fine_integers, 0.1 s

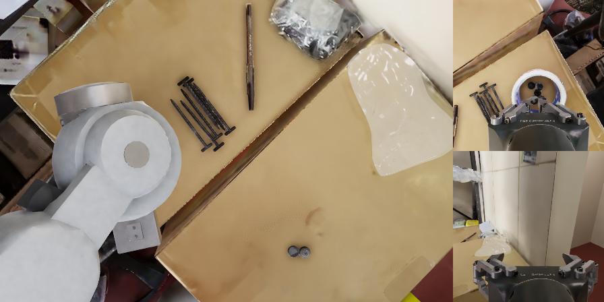R 420 -342 180, 93 26 -28, 27 -96 1, 102. L 573 218 39, 0 0 -100, -22 98 0, 14. Camera 593 151 720, -3 -7 -100, 2 -100 7
42002,-34231,18048,-23685,-3320,-17828,10180,57266,21772,3937,-3444,31221,53,1395

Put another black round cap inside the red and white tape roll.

42002,-34231,18048,-23685,-3320,-17828,10180,57456,21798,3152,-3484,31195,38,0
